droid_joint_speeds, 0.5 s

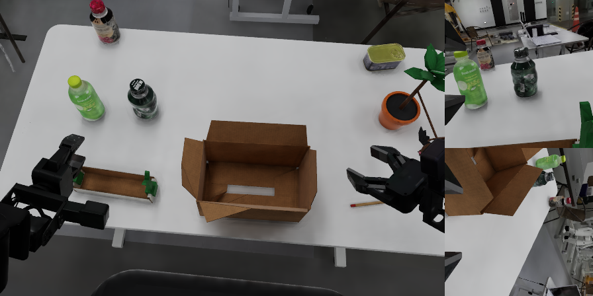R joints 10 -57 8 -113 -38 22 27, 438 -233 210, 56 66 -50, 77 -64 0, 65. L joints -8 80 -62 -127 -19 45 18, 398 355 168, 89 -5 -45, -44 14 -89, 52. Camera 140 4 896, 39 6 -92, 15 -99 0

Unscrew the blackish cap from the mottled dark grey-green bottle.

[0.00, 0.00, 0.00, 0.00, 0.00, 0.00, 0.00, 0.39, 0.04, -0.51, 0.58, 0.46, 1.29, -0.77, 0.27, 0.24]
